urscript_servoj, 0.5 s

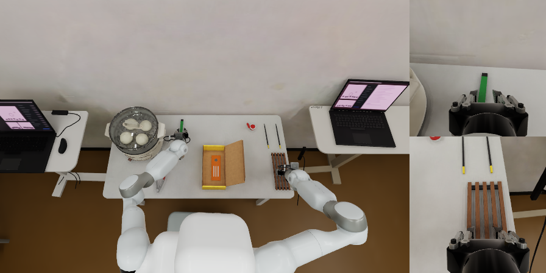R joints 30 20 -108 83 108 -16 7, 498 -488 21, 43 1 -90, 1 -100 0, 40. L joints 8 -70 44 -51 -81 12 -36, 760 164 52, 79 8 -61, 10 -99 1, 36. Camera 58 -16 1413, 43 1 -90, 3 -100 0
servoj([0.5191, 0.3407, -1.8900, 1.4477, 1.8789, -0.2844, 0.1293]) # right
rq_move(141) # right
servoj([0.1446, -1.2201, 0.7641, -0.8905, -1.4115, 0.2097, -0.6312]) # left
rq_move(153) # left

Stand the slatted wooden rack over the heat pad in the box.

servoj([0.4874, 0.3671, -1.8904, 1.4216, 1.8920, -0.2601, 0.1174]) # right
rq_move(143) # right
rq_move(151) # left
